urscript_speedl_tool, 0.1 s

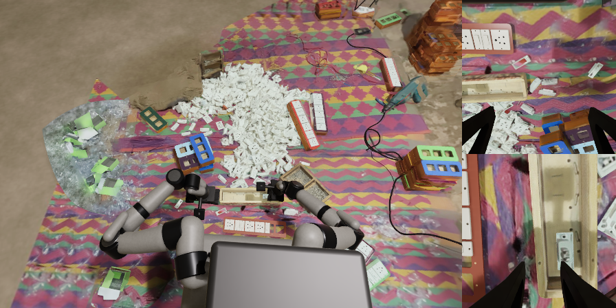R 195 1331 527, -33 95 1, 6 1 100, 32. L -112 1157 438, 1 100 1, -100 1 8, 89. Camera 1434, 0 86 50, 100 0 0

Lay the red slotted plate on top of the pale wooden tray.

speedl(in_tool([0.068, -0.146, 0.123, 0.04, -0.39, 0.11]), a=5) # right
rq_move(164) # right
speedl(in_tool([0.000, 0.000, 0.000, 0.00, 0.00, 0.00]), a=5) # left
rq_move(2) # left
